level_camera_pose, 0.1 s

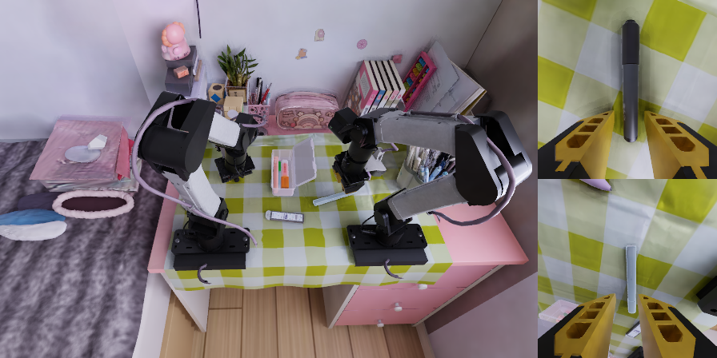R 214 682 539, -6 99 9, 32 11 -94, 26. L -109 730 612, -13 94 31, 91 0 41, 36. Camera 743, 0 77 63, 100 0 0
R553671385494599509532511406026 L473682403487594531591500541036

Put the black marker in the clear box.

R553671385494599509532511406025 L473682403487594531591500541000
